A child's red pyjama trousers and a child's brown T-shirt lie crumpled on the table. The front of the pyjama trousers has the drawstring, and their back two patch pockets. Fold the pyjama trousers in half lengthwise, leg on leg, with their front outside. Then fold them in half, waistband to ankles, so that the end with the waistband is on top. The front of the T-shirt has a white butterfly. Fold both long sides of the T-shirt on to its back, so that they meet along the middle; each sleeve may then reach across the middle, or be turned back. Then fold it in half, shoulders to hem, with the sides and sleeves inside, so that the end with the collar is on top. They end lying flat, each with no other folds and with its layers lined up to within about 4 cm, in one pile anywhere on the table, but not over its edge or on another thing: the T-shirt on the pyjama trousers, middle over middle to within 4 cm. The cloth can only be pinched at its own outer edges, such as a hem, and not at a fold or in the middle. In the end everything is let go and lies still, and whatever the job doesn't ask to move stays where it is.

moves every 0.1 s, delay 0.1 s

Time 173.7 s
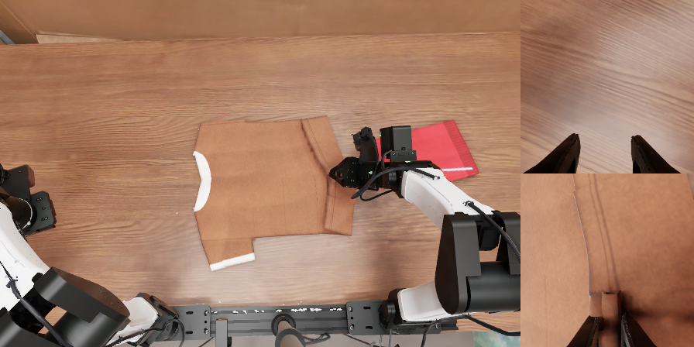C571 R542715324444578528582557505012 L385687289488599511592507538034

R499495504
R499495503
R499495503
R499495503
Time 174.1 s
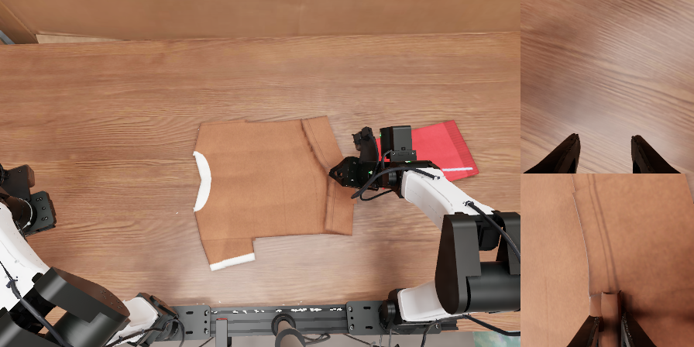C571 R542715324444578528582557505012 L385687289488599511592507538034

R499495503
R499495503
R499496503
R499496503
R499497502
R500498501
hold
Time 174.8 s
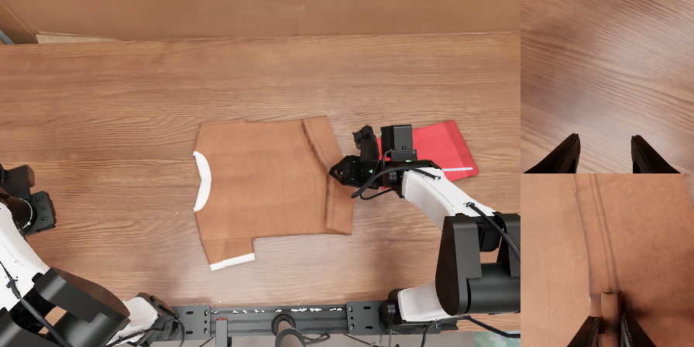C571 R542714325444578529582557505012 L385687289488599511592507538034

hold
hold
hold
R500500500500500500525
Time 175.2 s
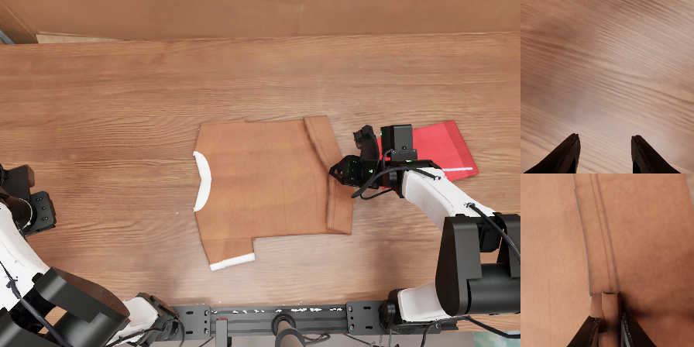C571 R542714325444577529582557505012 L385687289488599511592507538034

R500500500499500500525
R499500500500500500518
hold
R500502498
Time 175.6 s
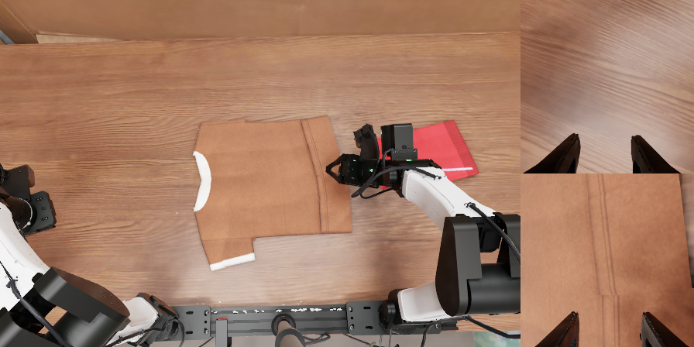C571 R542713325444577529582557506036 L385687289488599511592507538034

R500502498
R507497495
R513492492
R517478489
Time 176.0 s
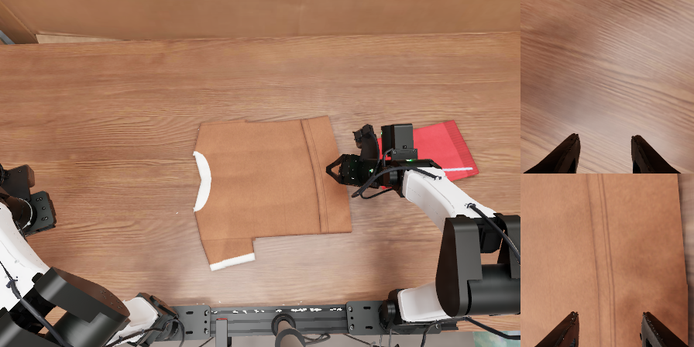C571 R543712324444578529582557504036 L385687289488599511592507538034

R519466490
R515452496503498501500
R512445500505497502500
R506461503505497502500
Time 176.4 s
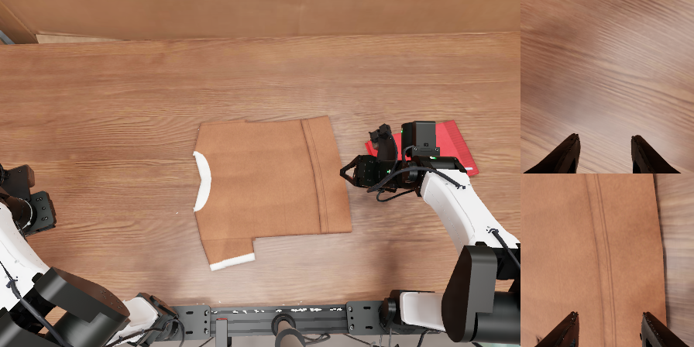C571 R549700320446580527583556501036 L385687289488599511592507538034

R502480504505497502500
R500496501502498502500
hold
hold
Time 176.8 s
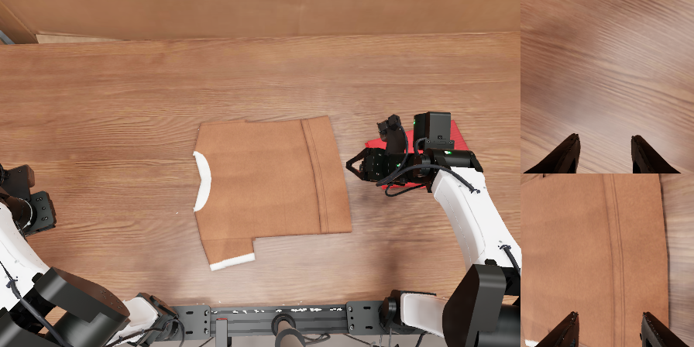C571 R550695321445578530583556504036 L385687289488599511592507538034

hold
hold
hold
R499501498
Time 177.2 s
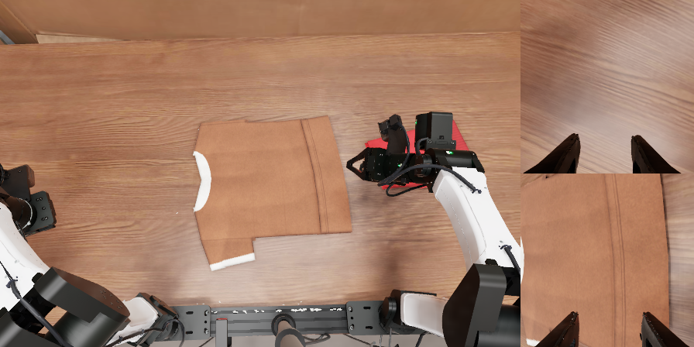C571 R550694321444577530582557505036 L385687289488599511592507538034

hold
hold
hold
R494508499495499495500 L511504508500503499500
R488514499490497490500 L521508515499506498500
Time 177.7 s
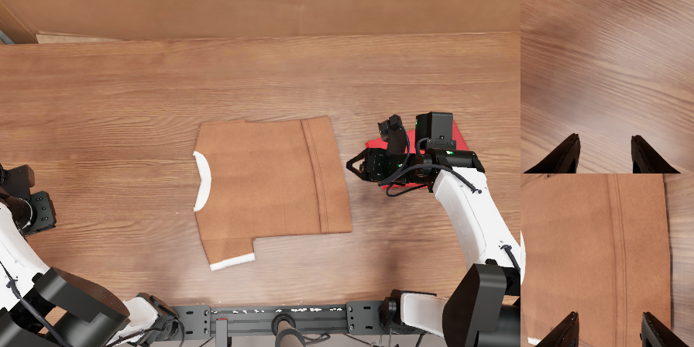C571 R550694320444577529582558505036 L385687289488599510592507538034

R481521501487496480500 L538513524499509497500
R477526503486495472500 L549516530499511496500
R477529503486496467500 L555517531498511496500
R481531505487497464500 L555518530498510496500
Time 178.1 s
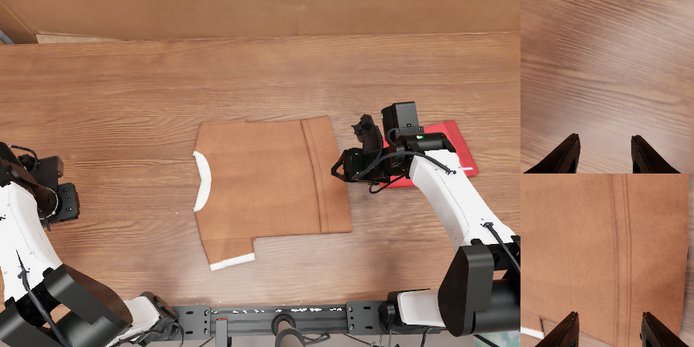C571 R539701319459591508591541507036 L400692298493599509597505524034

R483530505491497462500 L556518528498509497500
R484528506496496461500 L557520525497508497500
R493518507501499471500 L558521522495508497500
R502509509504502481500 L559523520494508497500
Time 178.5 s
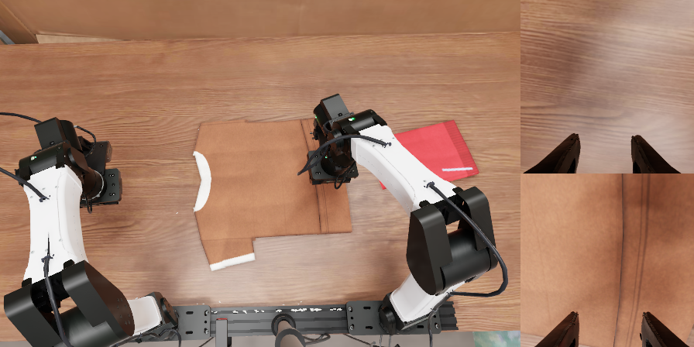C571 R530710317490599495598511514036 L419696307496599510600503509034

R508502509504504489500 L559526516494508497500
R507501509504503493500 L560526514493508498500
R504503506502502494500 L560526511493508498500
R503503504502502495500 L560525511493508499500
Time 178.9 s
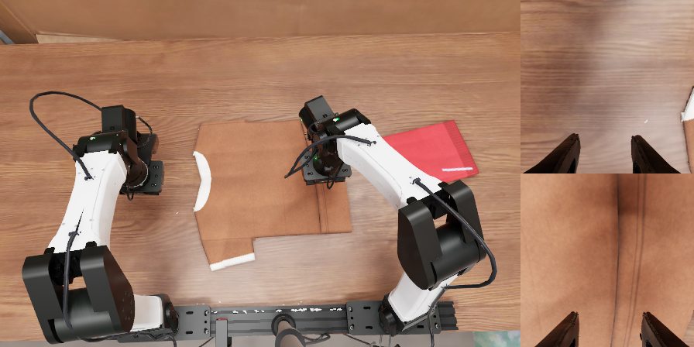C571 R532709319496600498599504512036 L439703313500600505600500495034

R502503504501502496500 L560524510494508500500
R501501502 L561522511495508500500
L541513511498504500500
L521505510
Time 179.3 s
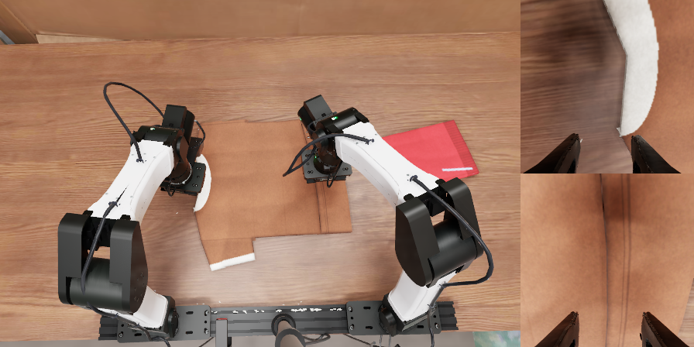C571 R533710320500600499600501510036 L458711314500600498598500483034

R498500499 L507501508
R498500499 L504500508
L504501507
L504501507
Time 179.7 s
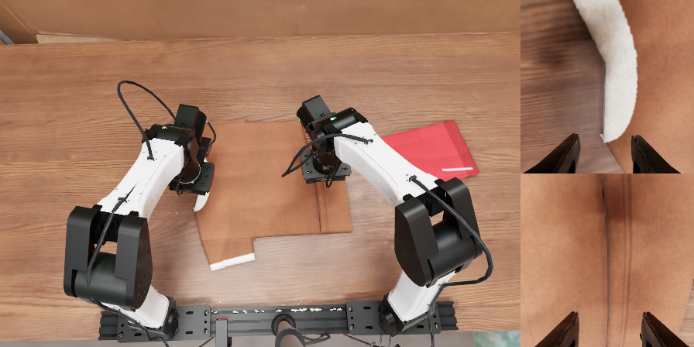C571 R533710320500600499599500510036 L458711315500600498599500485034

L503501505
L502501503
L502501501
hold
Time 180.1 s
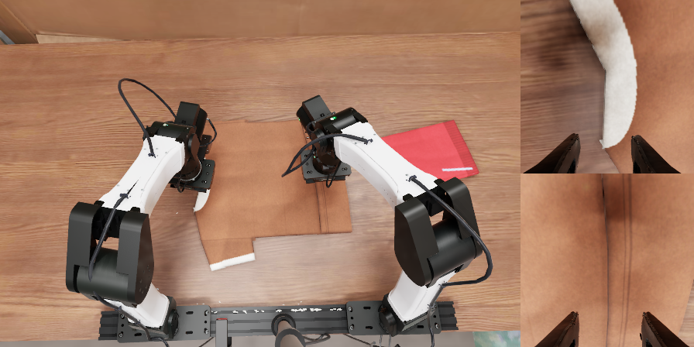C571 R533710320500600499599500510036 L459711316500600499599500486034

hold
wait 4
R501506499 L501506500
R501512499 L501512500
R503521498 L501519498
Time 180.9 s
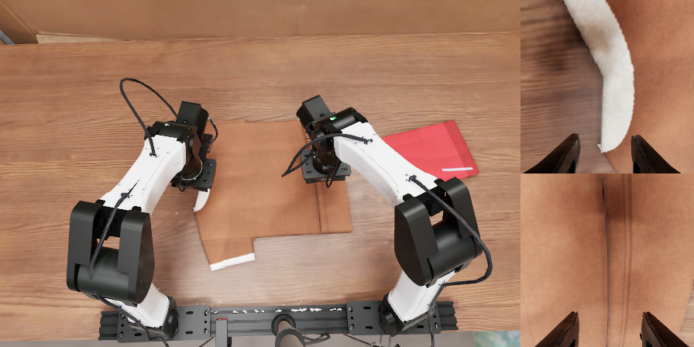C571 R532710320500600499599500510036 L460712318501600501599500485034

R505529496 L501525494
R507530492 L500527489496500501500
R507527492 L499526487495500501500
R506520494 L497520487495500501500
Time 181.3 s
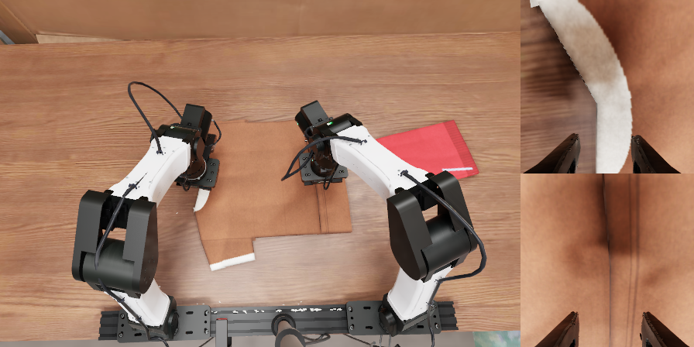C571 R532718321499600499599501510036 L461718319501600502599499485034

R506516494 L497515488496500501500
R506514494 L497513488497500501500
R506514494 L497513489497500501500
R506512494498500499464 L497511488496500501466
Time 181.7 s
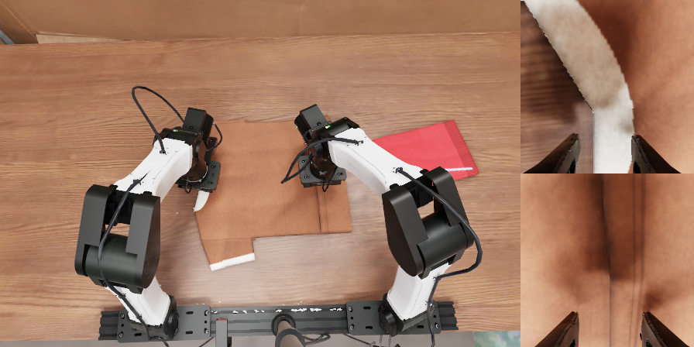C571 R532720321499600499599501510036 L461721319501600502599499485034

R506509494498500499464 L497509488496500501466
R506507494499500500488 L497507488496500501489
R506507494499500500489 L497507488497500501489
R506507494499500499489 L497507489497500501489
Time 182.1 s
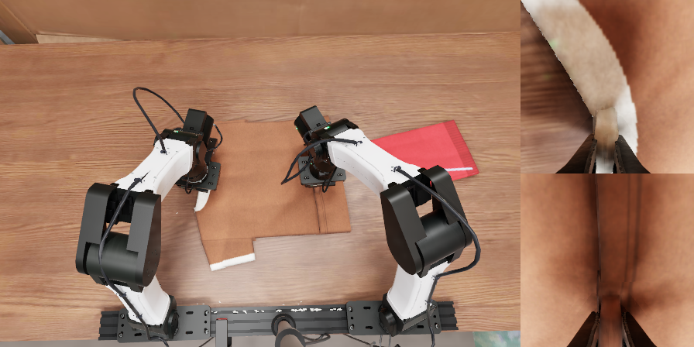C571 R532721320499600499599501510012 L461722319501600501599499485012

R506505495 L497507488496500501490
R505504496 L497504492
R504504496 L498503494
R503503495 L498503494
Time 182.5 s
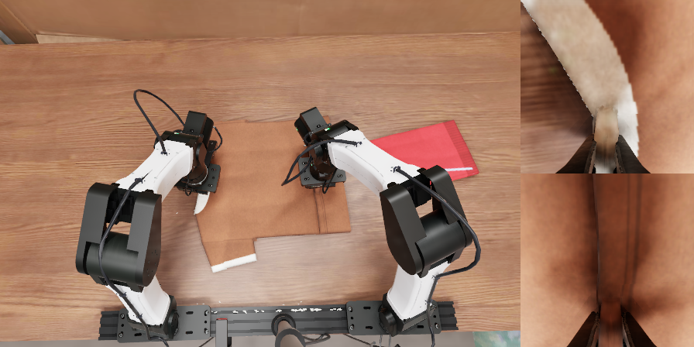C571 R532722320499600499599501510012 L460722318501600500599499485012

R503503495 L498503495
R503503495 L498503495
R503503495 L499503496
R503503495 L499502496
R503503495 L498502496
R503497495498500503490 L497499496
R503490495498500506490 L496496496
R502480496498500510490 L493492496
R501470498498500515490 L491487497
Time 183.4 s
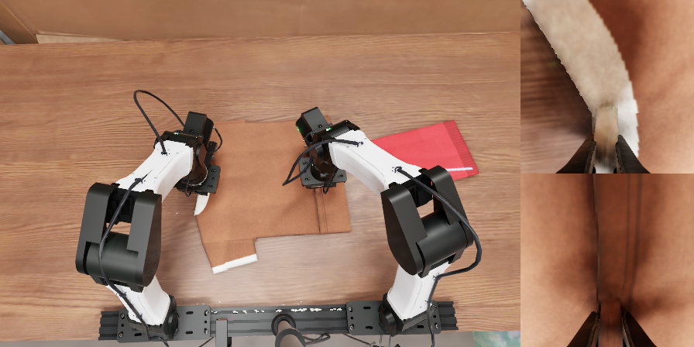C571 R533721319495600497599505510012 L460722316500600497599500485012

R498461501499499519490 L486485499501499500490
R494457503501499523490 L480484502503499500490
R490458505501499526490 L473484502504499499490
R488459506502499529490 L469485501505500499490
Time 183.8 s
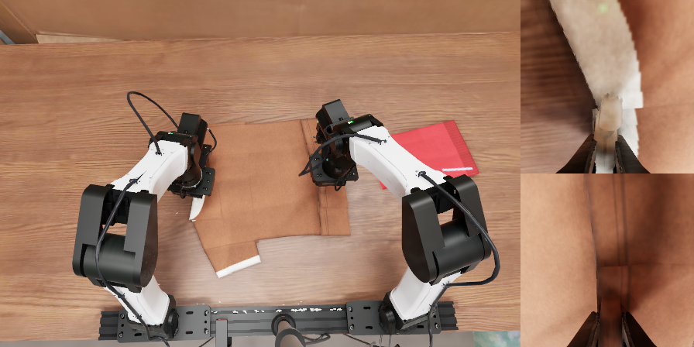C571 R534713318479598494597521508012 L455722314500600495599500487012

R487464507501498531490 L467487499505500500490
R487467506502498532490 L467488499504501500490
R487473505502498531490 L467488500504501500490
R487479503502498530490 L466488501505501500490
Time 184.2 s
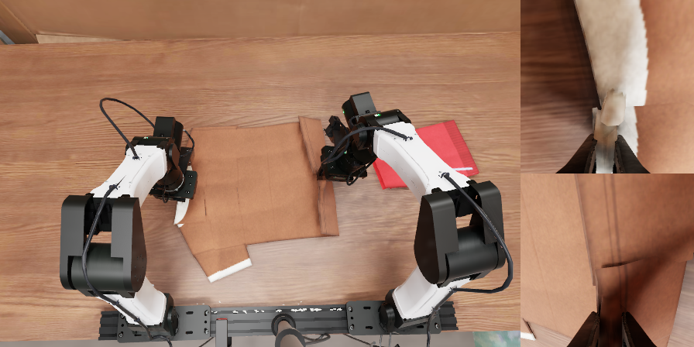C571 R533708320454588492588546505012 L445721312500600494600499490012

R488488500501498526490 L466488501505501500490
R489495501501498524490 L466488500505501500490
R491504501501498519490 L466490500505502500490
R493512500500498515490 L467491500505502501490
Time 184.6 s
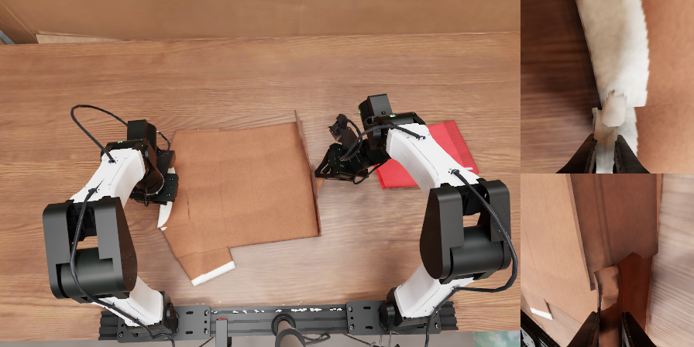C571 R531707320436576492576564506012 L435721309501600494600498493012

R495520499499499510490 L471495501505502501490
R497526498499499506490 L474499503506502501490
R501523497 L482498505505502501490
R502511498 L489495505504503501490
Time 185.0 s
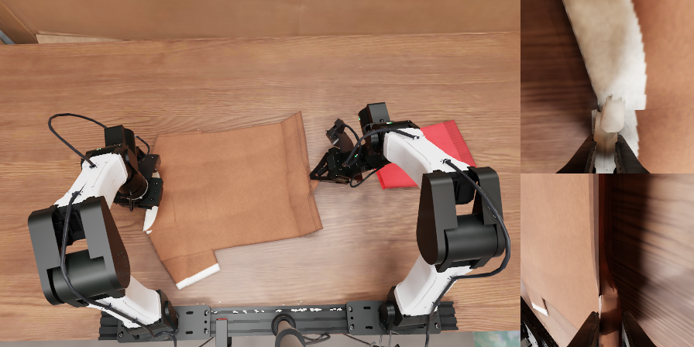C571 R529715319431571490571570506012 L427722308501600496600498494012

R501500502 L494495504503502501490
R501499503 L494495504503502501490
R501499503 L494495504503501501490
R501499503 L494495504503501501490
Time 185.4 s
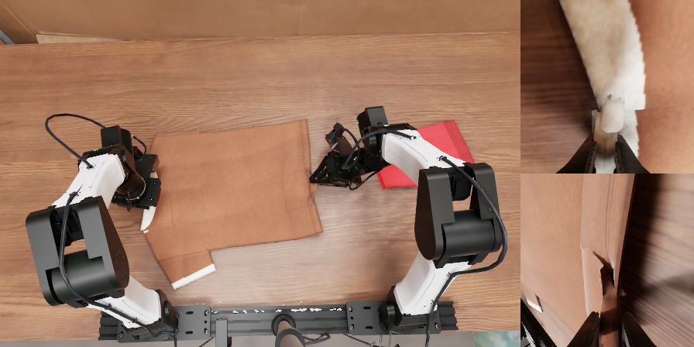C571 R529715319431571490571570507012 L427722308501600496600498492012

R501499502 L495495505503500501490
L497495504
L498495504
L498496503
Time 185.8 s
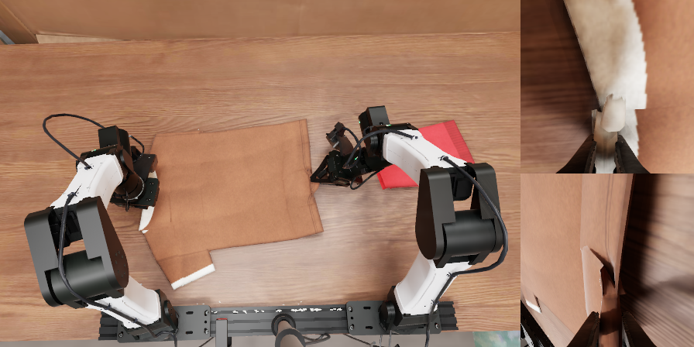C571 R530715320430571491571570507012 L426722308501600497600499491012

L498496503
L499498502
L500499502
hold
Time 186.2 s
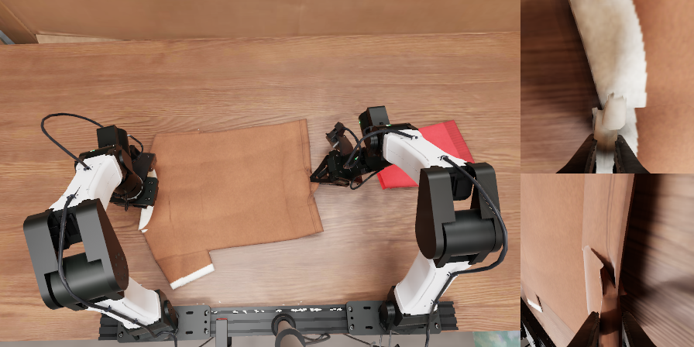C571 R530715320430570491570571507012 L426722309501600498600499492012

hold
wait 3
R500500500500500500525 L500499501501500500529
R500500500500500500525 L500499501501500500529
R500500500500500500518 L500499500500500500520
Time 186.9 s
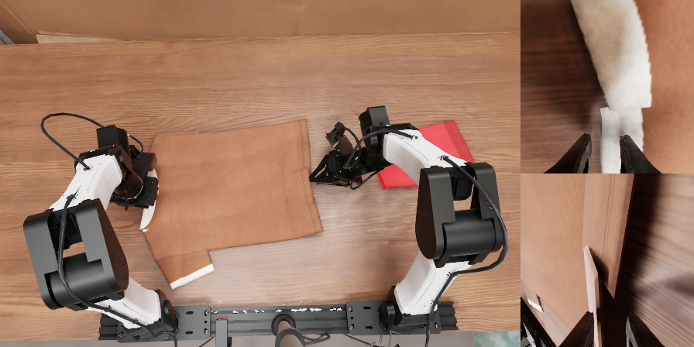C571 R530715320430570491570571507035 L426721309500600499600500492039

hold
hold
hold
R508494501 L501491500
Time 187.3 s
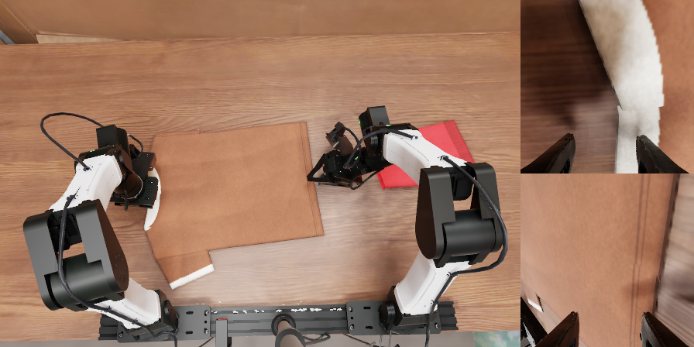C571 R530715320430570491570571507036 L426721309500600499600500492040

R517488502500500499500 L501482500
R524474504502500490500 L498466497
R527460510506499481500 L496455496
R528447513510497470500 L492449489503500500500
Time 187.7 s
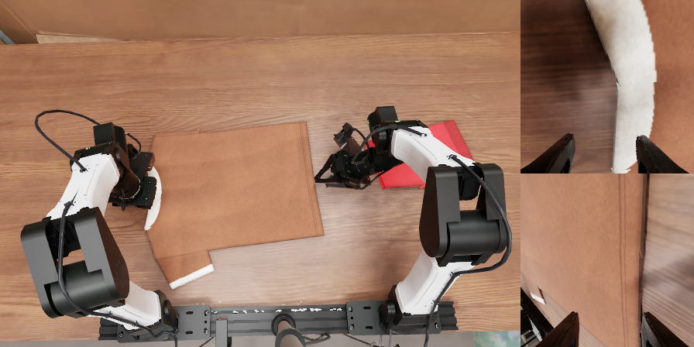C571 R535711318434574486574567501036 L426713306501600496600499492040

R530439516513497462500 L490449484503501500500
R523457514512498469500 L493467489503501500500
R514477509509500480500 L496484499503502500500
R510492502504501488500 L499497501
